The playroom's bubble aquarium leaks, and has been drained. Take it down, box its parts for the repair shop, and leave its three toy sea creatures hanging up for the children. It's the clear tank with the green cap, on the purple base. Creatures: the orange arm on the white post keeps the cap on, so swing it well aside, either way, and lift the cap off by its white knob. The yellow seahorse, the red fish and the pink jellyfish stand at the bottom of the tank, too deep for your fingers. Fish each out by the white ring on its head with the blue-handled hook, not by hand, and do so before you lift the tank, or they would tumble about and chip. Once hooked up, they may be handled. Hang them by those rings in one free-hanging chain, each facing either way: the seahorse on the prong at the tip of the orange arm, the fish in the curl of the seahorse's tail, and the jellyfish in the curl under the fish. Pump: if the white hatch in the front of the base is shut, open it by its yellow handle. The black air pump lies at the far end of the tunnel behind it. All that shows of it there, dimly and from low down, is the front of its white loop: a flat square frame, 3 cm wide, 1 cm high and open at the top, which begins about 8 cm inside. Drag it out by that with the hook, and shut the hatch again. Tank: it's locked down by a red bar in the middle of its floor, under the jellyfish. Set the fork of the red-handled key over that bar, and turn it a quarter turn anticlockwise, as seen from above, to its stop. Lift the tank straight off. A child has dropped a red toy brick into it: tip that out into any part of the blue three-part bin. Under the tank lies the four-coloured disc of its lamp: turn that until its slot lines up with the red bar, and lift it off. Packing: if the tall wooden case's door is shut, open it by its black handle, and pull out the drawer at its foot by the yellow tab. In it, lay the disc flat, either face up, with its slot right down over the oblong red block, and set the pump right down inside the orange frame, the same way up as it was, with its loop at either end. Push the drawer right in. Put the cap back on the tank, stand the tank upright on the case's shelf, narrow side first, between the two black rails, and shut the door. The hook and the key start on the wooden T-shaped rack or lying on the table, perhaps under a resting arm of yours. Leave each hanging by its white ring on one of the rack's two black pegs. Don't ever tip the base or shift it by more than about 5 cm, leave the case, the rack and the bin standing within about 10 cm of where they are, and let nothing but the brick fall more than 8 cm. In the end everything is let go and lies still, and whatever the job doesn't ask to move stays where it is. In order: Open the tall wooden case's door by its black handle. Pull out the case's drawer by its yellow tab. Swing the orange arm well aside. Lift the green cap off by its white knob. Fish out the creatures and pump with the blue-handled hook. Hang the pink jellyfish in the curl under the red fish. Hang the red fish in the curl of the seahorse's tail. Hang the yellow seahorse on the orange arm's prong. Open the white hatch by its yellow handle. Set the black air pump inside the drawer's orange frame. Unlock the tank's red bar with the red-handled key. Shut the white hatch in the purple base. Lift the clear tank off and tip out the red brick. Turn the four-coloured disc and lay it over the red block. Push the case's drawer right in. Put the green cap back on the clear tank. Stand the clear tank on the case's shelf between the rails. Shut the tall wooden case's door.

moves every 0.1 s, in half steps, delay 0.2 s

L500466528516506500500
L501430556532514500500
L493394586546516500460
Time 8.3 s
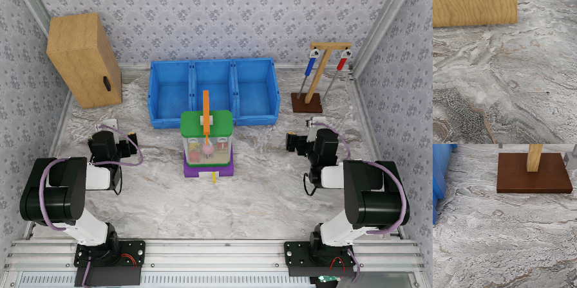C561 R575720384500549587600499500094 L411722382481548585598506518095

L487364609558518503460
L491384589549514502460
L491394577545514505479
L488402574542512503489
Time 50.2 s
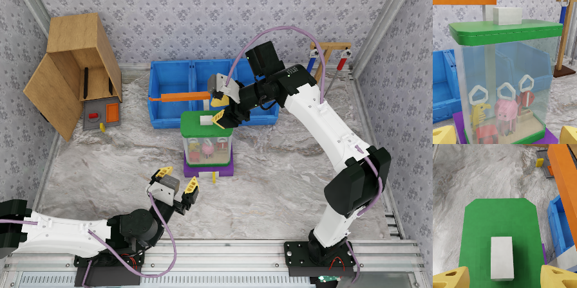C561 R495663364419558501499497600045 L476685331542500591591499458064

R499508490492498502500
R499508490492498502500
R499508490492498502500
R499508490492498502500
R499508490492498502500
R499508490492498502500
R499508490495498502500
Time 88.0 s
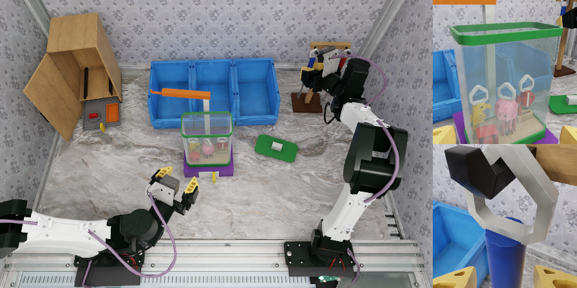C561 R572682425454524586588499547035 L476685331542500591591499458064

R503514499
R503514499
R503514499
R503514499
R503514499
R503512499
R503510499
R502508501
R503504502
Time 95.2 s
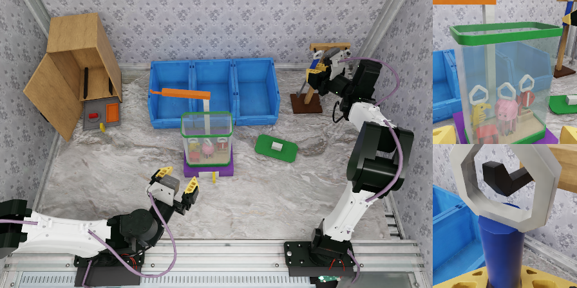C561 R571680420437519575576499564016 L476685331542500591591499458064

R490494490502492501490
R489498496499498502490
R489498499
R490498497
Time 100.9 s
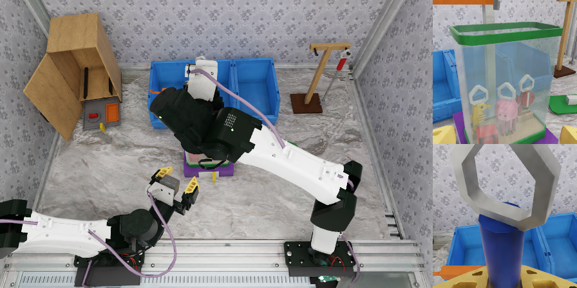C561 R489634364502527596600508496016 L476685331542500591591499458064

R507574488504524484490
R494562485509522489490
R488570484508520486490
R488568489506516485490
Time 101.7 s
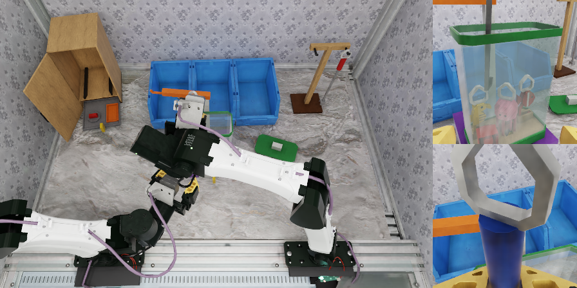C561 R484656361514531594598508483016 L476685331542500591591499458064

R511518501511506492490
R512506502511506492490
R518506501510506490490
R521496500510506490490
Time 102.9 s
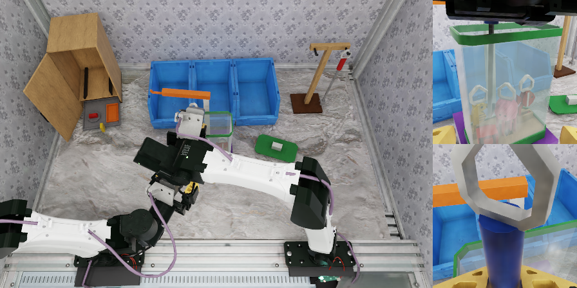C561 R484667360515531594598506482016 L476685331542500591591499458064

R520484502505504487490
R520484502505504487490
R520484502505504487490
R518484501505504487490
R520484502505504487490
R517484503506504490490
R517484503506504490490
R516484500506504490490
R522478501509504484490
R529472502511506481490
R524476502509506484490
R518484501507504488490
R513488501504504493490
R513488501504504493490
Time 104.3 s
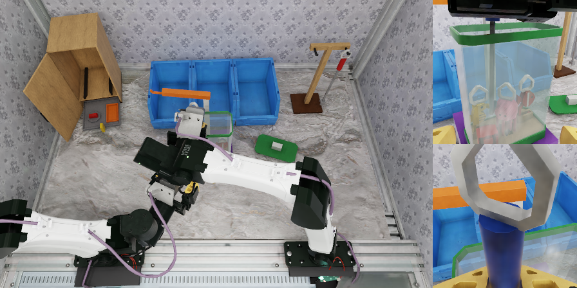C561 R485666361516530594598505482016 L476685331542500591591499458064

R513488501505504491490
R513488501505504491490
R513488501505504491490
R513488501505504491490
R513488501505504491490
R513488501505504491490
R513488501504504493490
R511488501503502495490
R508490502
R504492500
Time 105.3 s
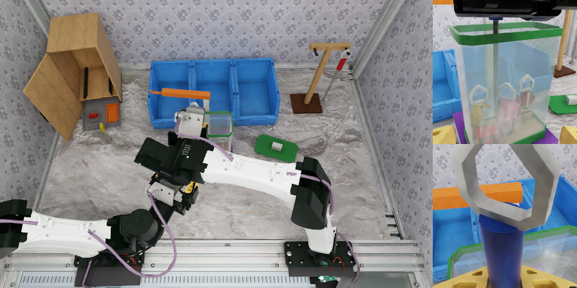C561 R486666360517529594598502481016 L476685331542500591591499458064

R504492500
R504492500
R504492500
R504492500
R504494500
R504494500
R503494502
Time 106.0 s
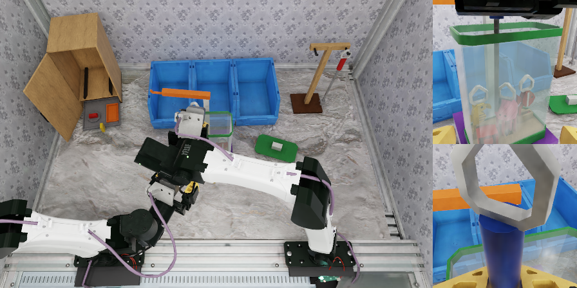C561 R486666360517529594598502481016 L476685331542500591591499458064

R503494502
R503496502
R503496502
R503496502
R502496501
R502496501
R502496501
R502496501
R502496501
R503496502
R503494502501502498490
R503496502
R502498501
R500504500
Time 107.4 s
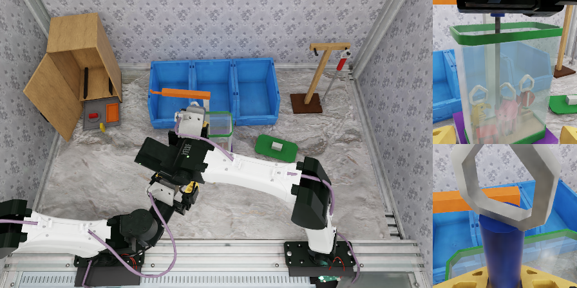C561 R486665360518528594598502481016 L476685331542500591591499458064

R500506500
R499506502
R497506501
R497506501
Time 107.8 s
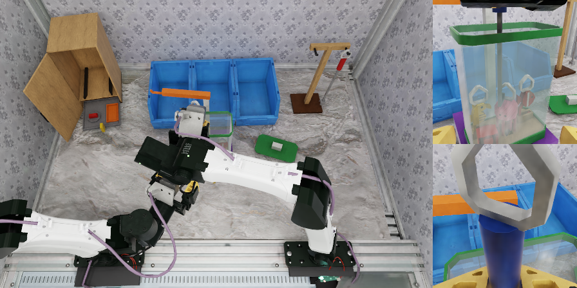C561 R487664360518528594598501481016 L476685331542500591591499458064

R497506501
R497506501
R497506501
R496506503
R496506503
R497508501
R497508501
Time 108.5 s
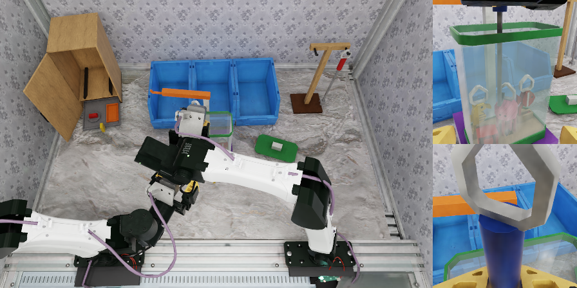C561 R487664360518528594598501480016 L476685331542500591591499458064

R497508501
R496512503
R494514503
R496512503
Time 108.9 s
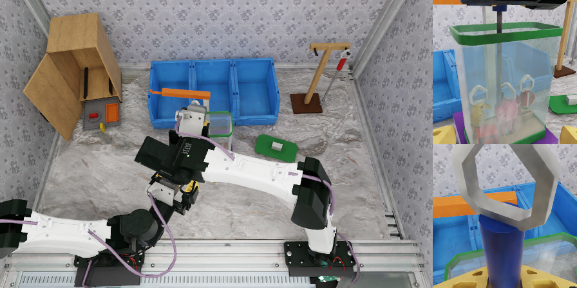C561 R487664360518528594598502480016 L476685331542500591591499458064

R497508501
R497508501
R497508501
R497508501
R497508501
R497508501
R497508501
R497508501
R497508501
R497508501
R497508501
R497508501
R497508501
R497508501
R496510503
R496512503
R496510503
R497508501
R497508501
R497508501
R497508501
R497508501
R497508501
R497508501
R497506501
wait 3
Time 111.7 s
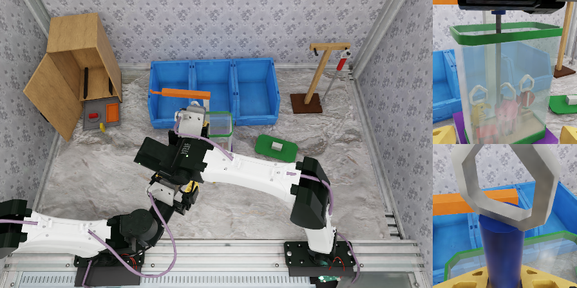C561 R486665361519528594598501480016 L476685331542500591591499458064

hold
R511500513500502500490
R520498522499506497490
R520500522499506497490
R523500524499506497490
R519498520499504497490
R516500516
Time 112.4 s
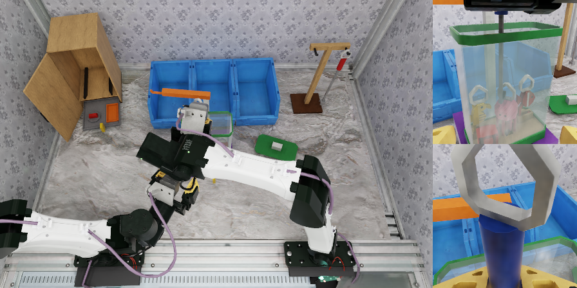C561 R489665363522528594597501477016 L476685331542500591591499458064

R516500516499504497490
R515498513
R517496514500504500490
R517496514
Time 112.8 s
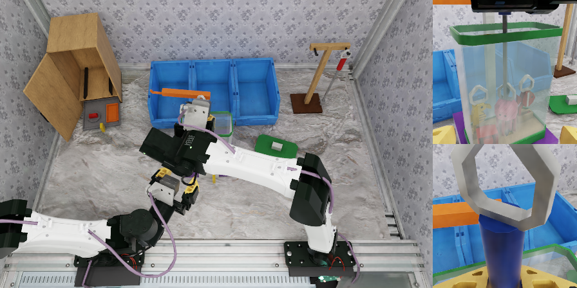C561 R491665366524528593597499475016 L476685331542500591591499458064

R509498508
R502498501
hold
R501496498
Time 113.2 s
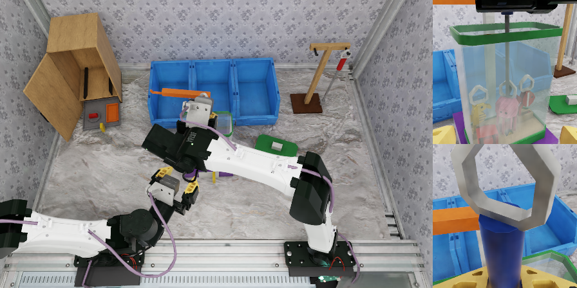C561 R492665367526528593596498473016 L476685331542500591591499458064

R498496499
R498496499
R498496499
R498496499
R498496499
R498496499
R498496499
R498496499
R498496499
R498496499
R500496500
R506484497502500508490
R512470495505500512490
R516462493506500515490
R518452492506500517490
R524446490507500520490
R525444489509500521490
R518458492507500516490
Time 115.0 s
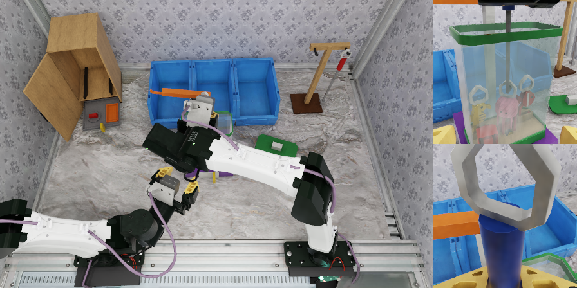C561 R493663367526527593596500473016 L476685331542500591591499458064

R512476495504500509490
R508486498503500506490
R506488497502500505490
R506488497502500505490
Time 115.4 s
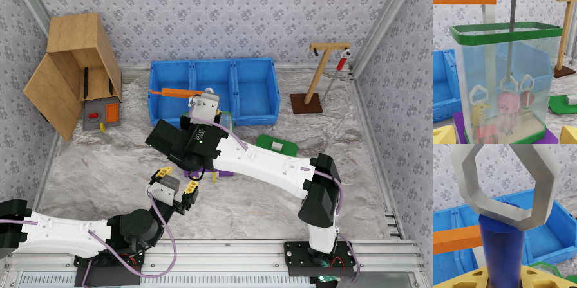C561 R495659366525527593596505473016 L476685331542500591591499458064

R506488497502500505490
R506486497502500505490
R506486497502500505490
R506488497502500505490
R506488497502500505490
R506488497502500505490
R506488497502500505490
R508488498502500505490
R508488498502500505490
R506488497
R504492497
R504494497
R503494499
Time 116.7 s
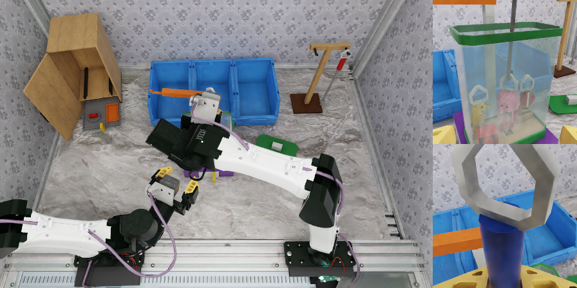C561 R495658366524527593596506473016 L476685331542500591591499458064

R503494499
R504494497
R504494497
R504494497
R503494499
R503494499
R504494497
R504494497
R497470496498492495490 L515496494498516508500
R491446495494486485490 L529494489496530519500
R479424493494478483490 L533472486497540514500
R470410492493472484490 L535452487497544510500
R465404489496466491490 L526442490497544505500
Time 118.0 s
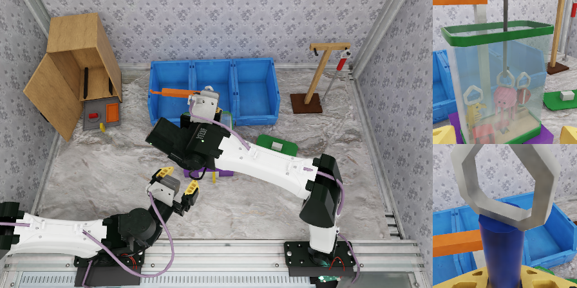C561 R495655366523526594597502475016 L477683331548501588588501452064

R458394488500460500490 L523438492497542505500
R466404490499456502490 L518444492498536503500
R477414492497454501490 L517450491498532503500
R485414494500452500490 L514464492498524503500
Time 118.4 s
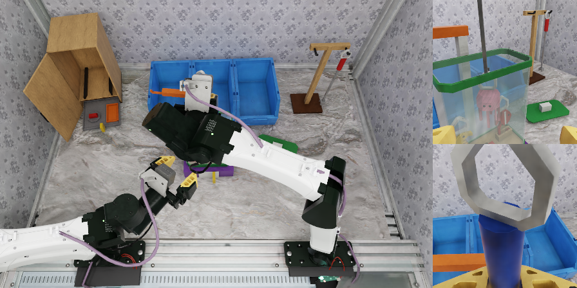C561 R491643366513526596599497487016 L478671332561499580580500439064

R488414498500452500490 L507466495500518500500
R488412498501450503490 L506480497498512499500
R485410498503450504490 L504490497499506497500
R484412491499448502490 L505490496
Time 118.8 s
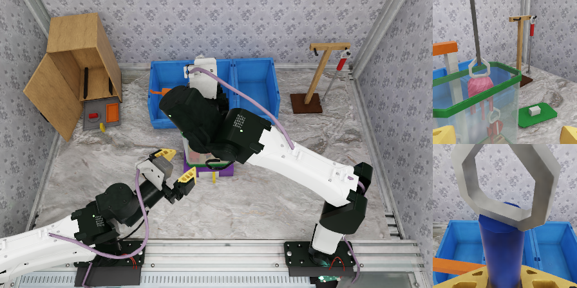C561 R492630364495527596600496506016 L479666332567500574574501433064

R486418483498446499490 L504488497
R489418487500450500490 L503488499
R488424493502454501490 L503488499
R481430469504458505490 L504488497
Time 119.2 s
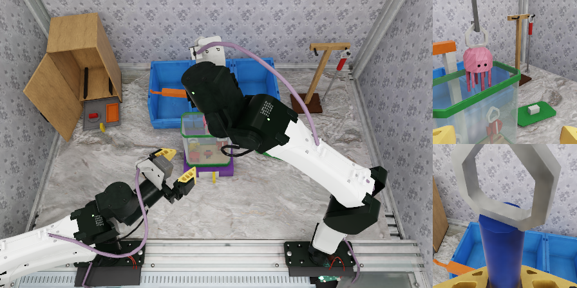C561 R492619365478528593597496524016 L479667332568501574574501432064

R469444446503458506490 L504488497
R460476445502464501490 L503488499
R455494429500466500490 L503488499
R457500416502470501490 L503488499
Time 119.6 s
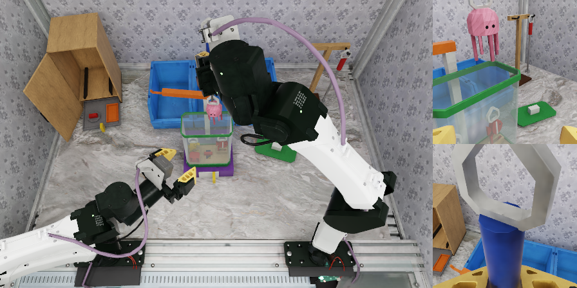C561 R494608362465526590593498537016 L479667332568501574574501432064

R469498432503476504490 L504488497
R469486432504474509490 L503488499
R467476431506472515490 L503488499
R466472435506472517490 L503488499
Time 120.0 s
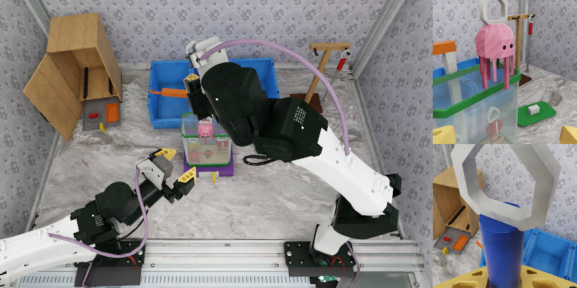C561 R489611351455529585588495548016 L479667332568501574574501432064

R459470434506462517490 L504488497
R458474440505452516490 L503488499
R465478460504450514490 L503488499
R474478474506452515490 L503488499
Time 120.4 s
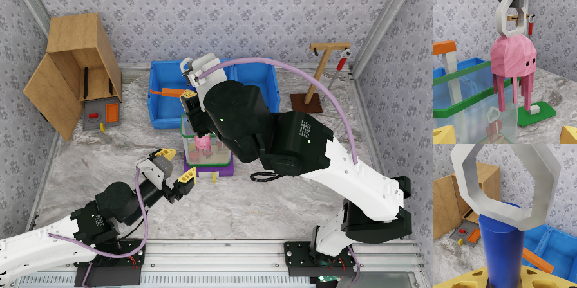C561 R486613342447529579582495557016 L479667332568501574574501432064

R476476482507454516490 L504488497
R478476486507456516490 L503488499
R473470478506452517490 L503488499
R473468475508450518490 L503488499
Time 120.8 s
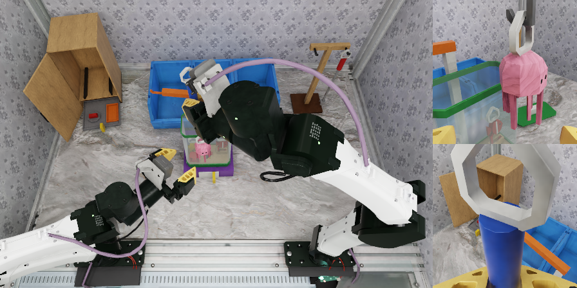C561 R486616340435531569572496569016 L479667332568501574574501432064

R475470475509450517490 L504488497
R477470471511450518490 L503488499
R475466470511450518490 L503488499
R477464471511450518490 L503488499
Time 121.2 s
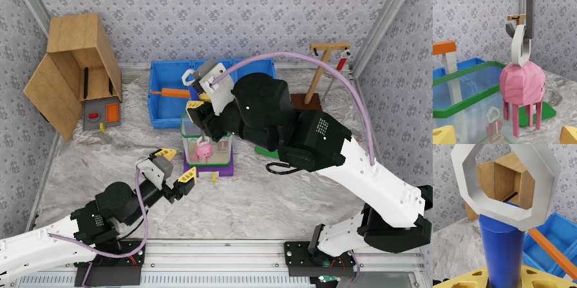C561 R486618340426532559562497579016 L479667332568501574574501432064

R477464471513450519490 L504488497
R480466470513450519490 L503488499
R481468469513448519490 L501488498
R483464470513450519490 L503488499
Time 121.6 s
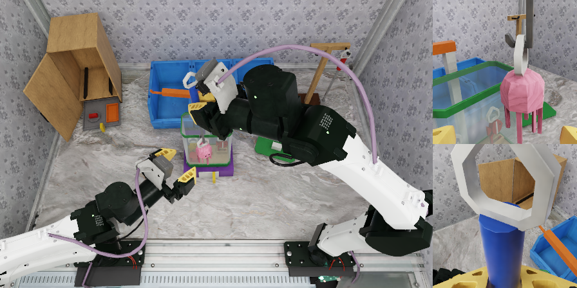C561 R486621340418533547549498587016 L479667332568501574574501432064

R483464472513454519490 L503488499
R484466475513456519490 L500488500
R485466478513462519490 L500488500
R485470482512468516490 L503488499
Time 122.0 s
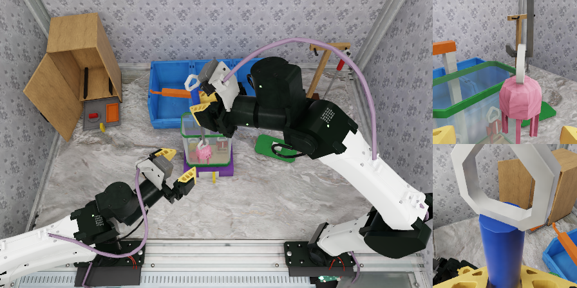C561 R486622340412533535537500593016 L479667332568501574574501432064

R485470487512472516490 L504488497
R485468487510478515490 L504488497
R484468488509484512490 L503488499
R483470486509484512490 L503488499
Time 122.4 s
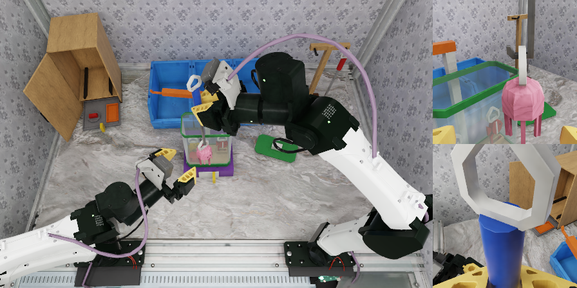C561 R487622340410532528530501595016 L479667332568501574574501432064

R482470487509484512490 L503488499
R482470487509484512490 L503488499
R482470487509484512490 L503488499
R483468486509484512490 L503488499
R483468486509484512490 L503488499
R484470488509486512490 L501488498
R484470488509486512490 L501488498
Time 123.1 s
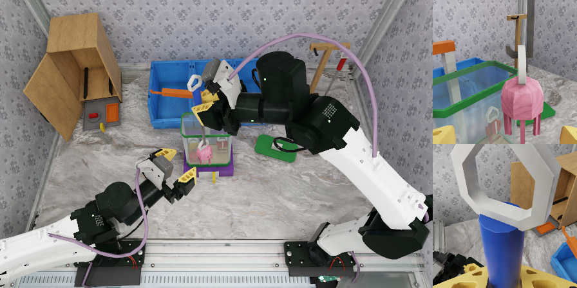C561 R487622340409532528529501596016 L480667332568501573573501432064

R483470490509486512490 L501488498
R484470491509488512490 L501488498
R484470491509488512490 L501488498
R484470491509488512490 L500488500
R484470491509488512490 L500488500
R484470491509488512490 L500488500
R484470491509488512490 L501488498
R486472492508488511490 L501488498
R490480494507492508490 L500488500
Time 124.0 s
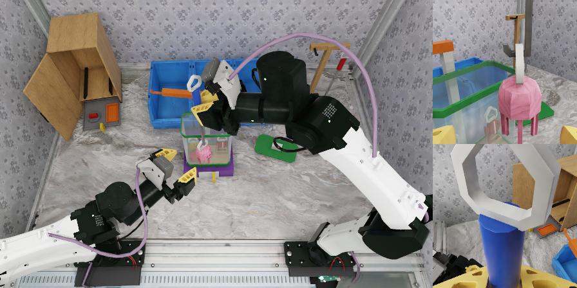C561 R486621339408530526528501596016 L480667332568501573573500432064

R493484496504496505490 L500488500
R497488498 L500488500
R498490499 L501490498
R500492500 L500490500
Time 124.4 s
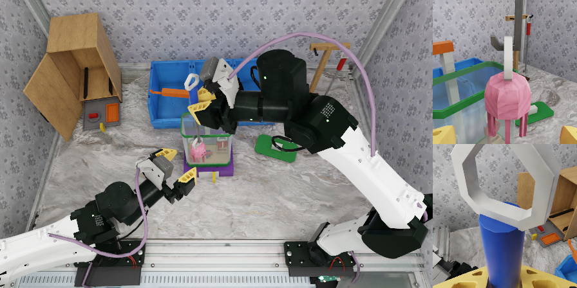C561 R485619339407527524525499597016 L480666332568501573573500432064

R500492500 L500490500
R500494500 L500490500
R498492499 L501490498
R498492499 L500490500
R500492500 L500490500
R499494502 L500490500
R499494502 L500490500
R500494500 L500490500
R500494500 L501490498
R498492499503498504490 L501490498
R498492499 L500490500
R498494499 L499490502
L500490500
L500490500
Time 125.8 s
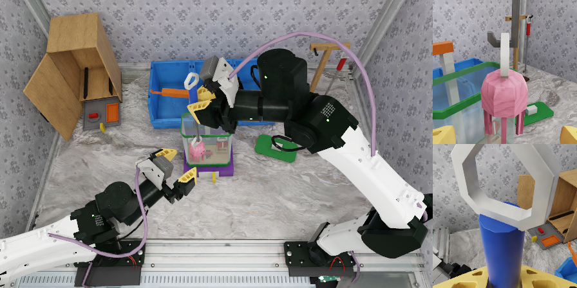C561 R485619339406526524524499597016 L480666332569501573573500431064

L500490500
L500490500
L500490500
L500490500
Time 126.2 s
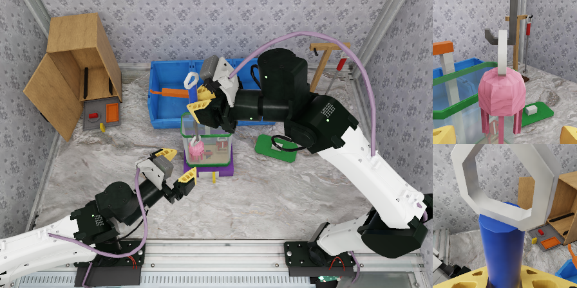C561 R485618338406525523524498597016 L480666332569501573573500431064

L500490500
R500504500 L500490500
R500504500 L500490500
R500504500 L500490500
R501504498 L500492500
L500494500
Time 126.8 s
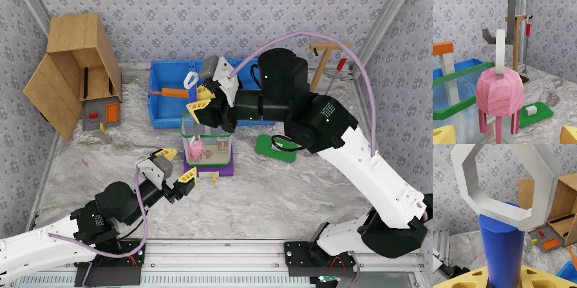C561 R484618338406525523523498597016 L480666332569501573573500431064

hold
hold
hold
hold
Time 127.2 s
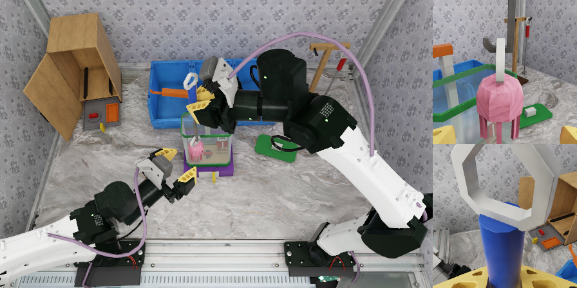C561 R484619338406525523523498597016 L480665331569500573573500431064

L513482510504504493500
L527466522507506488500
L534464533509504489500
R503498499 L532468534509504489500
L520470521509504489500
L514476517507502492500
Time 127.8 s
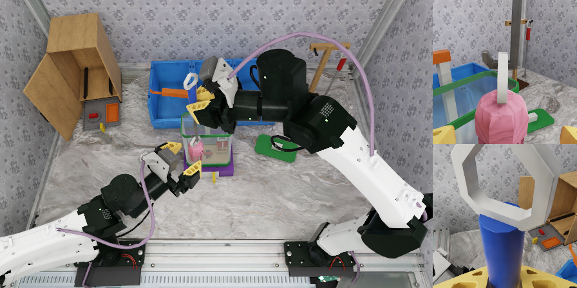C561 R484619338406525523523499597016 L484664336569500572572499431064

R503496499 L511480513506502494500
R503496499 L510486515503500495500
R503496499 L507492516
R503496499 L504500509501498498500
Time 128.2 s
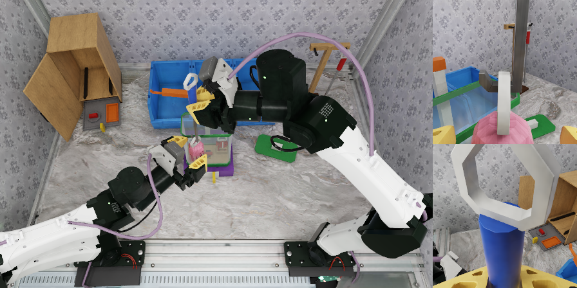C561 R484619339406526523523499597016 L486664339569498572572499431064

R503496499 L498500503501498498500
R503496499 L496502500500498500500
R503496499 L496506500
L496506500
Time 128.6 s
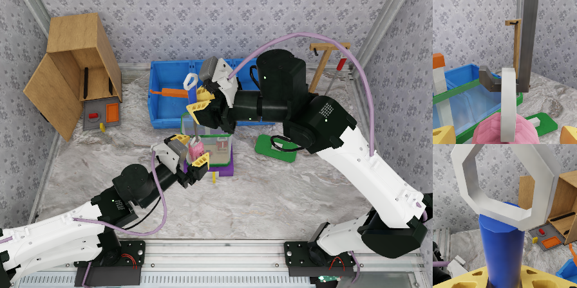C561 R484619338406525523523499597016 L487665341569500572572499431064

L496506500
L496506500
L496506500
L496506500
L496506500
L496506500
L496506500
L496506500
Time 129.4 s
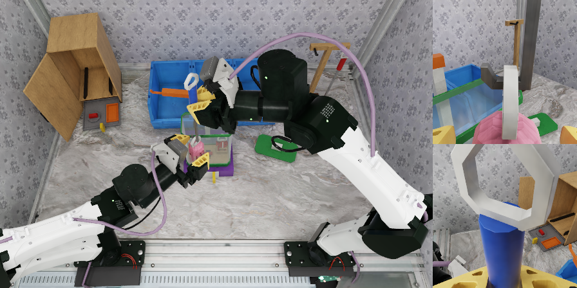C561 R485619338406525523523498597016 L487665341569500572572499431064

L497504501
L497504501
L497504501
L497506501
L497504501
L498504499
L499504502
L499504502
L499504502
L499504502
L499504502499498502495
L500506500499498502495
L499504502499498502490
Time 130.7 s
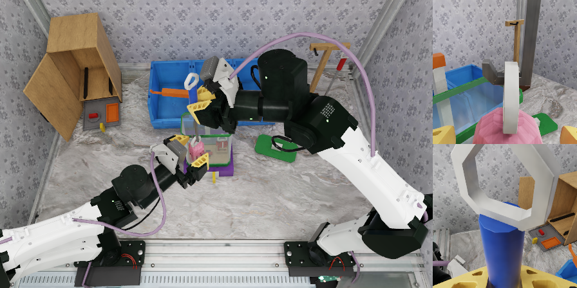C561 R485618338406525523523498597016 L487665341569499572572499431063

L496506503499498502490
L496504503499496502490
L499504502499498502490
L499506502499498502490
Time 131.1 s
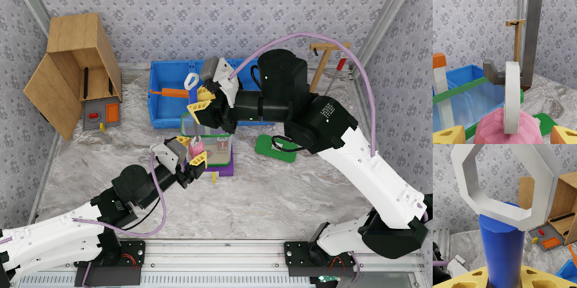C561 R485618338406525523523498597016 L487665341569499573573499431050

L498506503499498502490
L498504503499498502490
L499506502499498502490
L499504502499498502495
